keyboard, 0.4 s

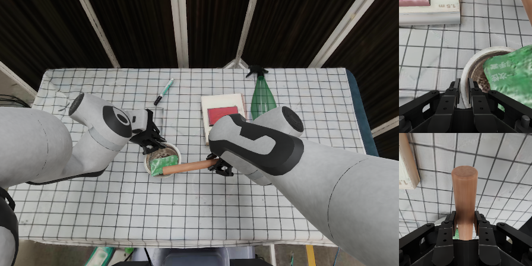R 49 725 191, -49 87 -7, 15 0 -99, 26. L -132 782 278, 55 84 -2, 2 -4 -100, 12. Camera 838, 1 93 38, 100 -1 0

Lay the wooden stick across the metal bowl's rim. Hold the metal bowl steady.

R> a47 f7 w17 x26 L> x12
